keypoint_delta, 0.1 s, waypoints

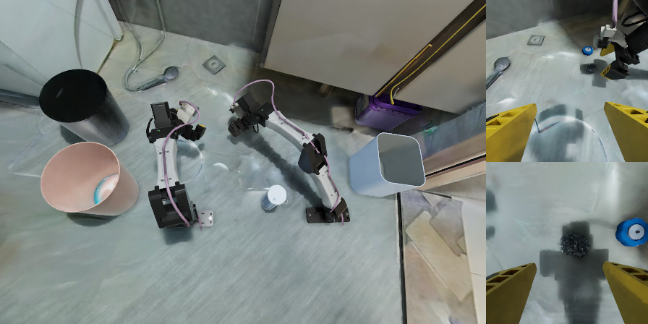R 80 972 552, -31 90 30, 71 1 71, 94. L -128 847 484, 42 64 64, 84 1 -55, 93. Camera 1045, 9 93 35, 100 -10 0

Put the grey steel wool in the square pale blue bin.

R498495508489495506497495511 L500501500505499498497500503
